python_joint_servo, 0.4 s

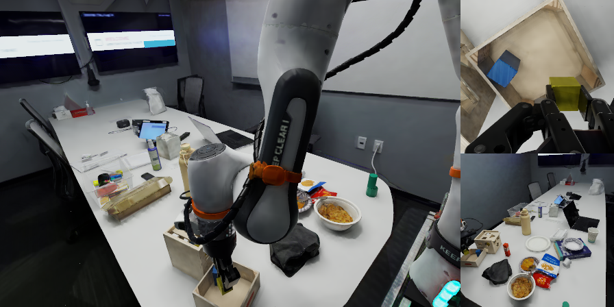R joints 25 24 13 -141 -14 165 -27, 353 315 108, -2 3 -100, -97 24 2, 29. Camera 42 499 615, 71 -56 -43, -65 -76 -10
arm.servo_j([0.433, 0.419, 0.234, -2.459, -0.238, 2.871, -0.471])
arm.gripper.move(0.029)

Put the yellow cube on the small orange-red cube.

arm.servo_j([0.233, 0.189, 0.339, -2.572, -0.100, 2.730, -0.779])
arm.gripper.move(0.000)
